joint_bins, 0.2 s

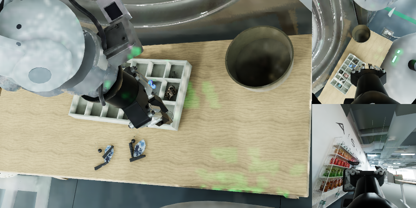R joints -109 55 137 103 44 -19 5, -10 -888 925, 28 -86 44, -96 -25 11, 98. L joints 121 73 -55 -119 -120 24 -13, 332 123 303, 4 -6 -100, -85 -52 0, 18. Camera 151 -185 933, 27 45 -85, 16 -89 -42

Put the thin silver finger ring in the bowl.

128 128 128 128 128 128 128 255 129 131 124 132 119 126 125 34
